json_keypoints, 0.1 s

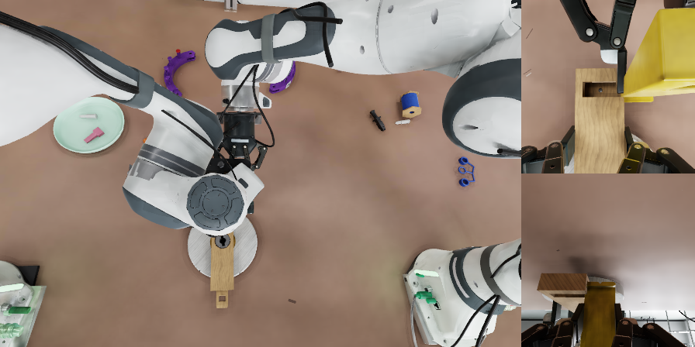R 240 -15 75, -81 -1 -59, 2 -100 -1, 36. L 179 26 43, 24 0 -97, 0 -100 0, 53. Camera -3 7 706, 38 -11 -92, -4 -99 10
{"right": {"points": [336.7, -13.2, 146.0, 239.5, 13.4, 75.1, 240.7, -42.8, 74.6]}, "left": {"points": [149.7, 25.9, 159.9, 179.1, -10.9, 43.6, 178.7, 62.3, 43.4]}}

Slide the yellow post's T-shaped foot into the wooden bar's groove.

{"right": {"points": [336.8, -10.0, 144.7, 239.6, -0.1, 74.3, 239.9, -20.2, 74.0]}, "left": {"points": [149.6, 26.2, 159.7, 178.9, 9.5, 43.3, 178.7, 42.6, 43.2]}}
